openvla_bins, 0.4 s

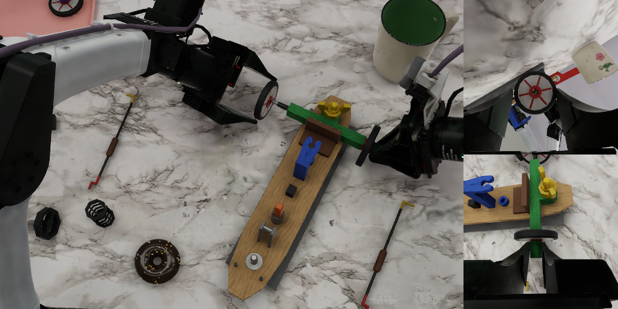R 222 -9 685, -76 -12 64, 51 -73 46, 18. L 41 -95 743, 69 20 69, 41 -90 -15, 67. Camera 697, -5 -41 -91

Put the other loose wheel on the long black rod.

128 128 128 128 128 128 14 134 129 125 132 130 131 161
